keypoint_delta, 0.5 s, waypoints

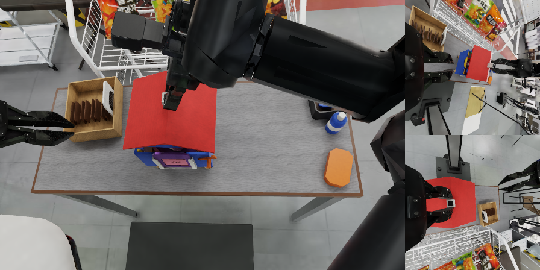R -142 550 310, -43 90 2, 6 0 100, 24. L -370 555 250, 68 71 16, 23 0 -97, 18. Camera 839, -11 92 37, 99 12 0

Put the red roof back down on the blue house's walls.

R500506500502501523499500476 L500500500501500496499500505
